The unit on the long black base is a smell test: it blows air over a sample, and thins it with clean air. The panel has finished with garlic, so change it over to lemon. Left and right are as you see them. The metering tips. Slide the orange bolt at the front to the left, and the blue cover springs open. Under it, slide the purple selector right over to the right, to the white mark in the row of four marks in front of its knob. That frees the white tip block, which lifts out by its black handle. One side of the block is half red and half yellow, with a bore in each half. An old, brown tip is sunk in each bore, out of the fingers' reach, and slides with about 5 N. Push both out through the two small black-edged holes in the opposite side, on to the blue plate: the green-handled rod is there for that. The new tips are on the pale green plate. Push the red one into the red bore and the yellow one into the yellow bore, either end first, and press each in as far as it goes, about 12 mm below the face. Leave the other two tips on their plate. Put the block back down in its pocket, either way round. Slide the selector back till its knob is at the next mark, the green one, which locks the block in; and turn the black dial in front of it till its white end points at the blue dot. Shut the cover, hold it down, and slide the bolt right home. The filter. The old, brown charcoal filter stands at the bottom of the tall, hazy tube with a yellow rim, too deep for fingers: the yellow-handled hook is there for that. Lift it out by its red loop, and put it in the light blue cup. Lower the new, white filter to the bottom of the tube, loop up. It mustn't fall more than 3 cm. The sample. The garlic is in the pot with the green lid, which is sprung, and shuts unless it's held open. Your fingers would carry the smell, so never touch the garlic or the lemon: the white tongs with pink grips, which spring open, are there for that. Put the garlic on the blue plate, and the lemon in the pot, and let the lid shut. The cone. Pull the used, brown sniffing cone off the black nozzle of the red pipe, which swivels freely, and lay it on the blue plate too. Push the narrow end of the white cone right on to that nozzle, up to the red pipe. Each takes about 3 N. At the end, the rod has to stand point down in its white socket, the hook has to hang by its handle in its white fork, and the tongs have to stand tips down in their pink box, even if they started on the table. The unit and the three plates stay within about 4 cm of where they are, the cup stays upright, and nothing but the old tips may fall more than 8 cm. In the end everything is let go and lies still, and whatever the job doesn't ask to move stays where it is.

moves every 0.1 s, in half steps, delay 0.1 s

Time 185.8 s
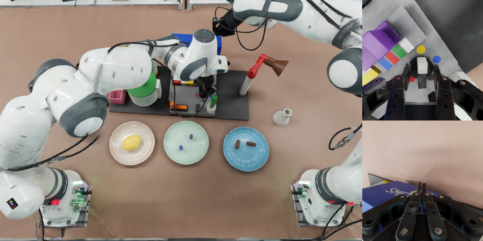C569 R532725440447585503585553494000e614626338 L522744377508599494573490433036e428630317

L496496498
L496494498
L496494498
L496494498
L496494498
L496494498
L496494498
L496494498
L498496498
hold
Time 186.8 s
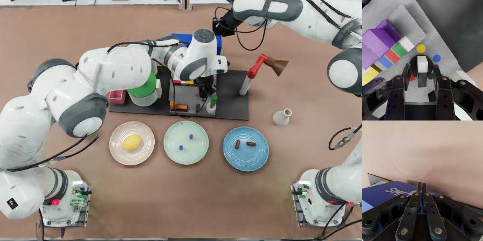C569 R532725440447585503585553494000e614625338 L522744377508599494573490433036e428630317

hold
hold
hold
L500502500500500500464
L500500500500500500464
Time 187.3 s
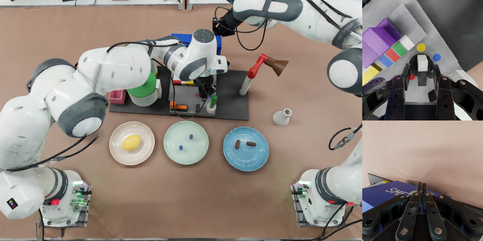C569 R532725440447585503585553494000e614625338 L522744377508599494573490433035e428630317

L500500500500500500464
L502500502500500500478
L502500500500500498484
L502500500500500498484
